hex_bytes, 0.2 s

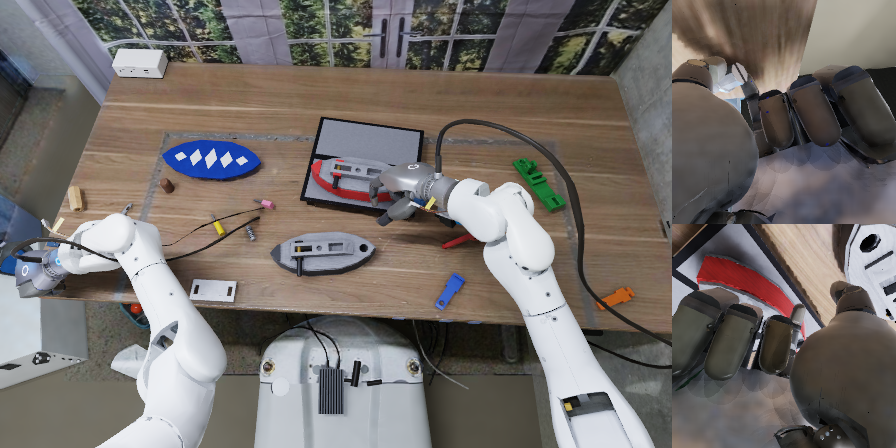R 80 742 374, -22 96 -14, 11 -12 -99, 32, tips -68 -143 227, -67 -186 228, -31 -144 132, -12 -150 120, 3 -158 114. L -643 842 292, -14 97 20, -80 1 -60, 16, tips -63 152 219, -63 177 220, -29 146 128, -12 151 120, 5 160 111. Camera 855, -1 91 42, 100 2 0

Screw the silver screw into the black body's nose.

7F280B804800800800AE2800800800800800800800800800800800800800800800800800800800800800FFF800800800800800800800800800800800800800800800
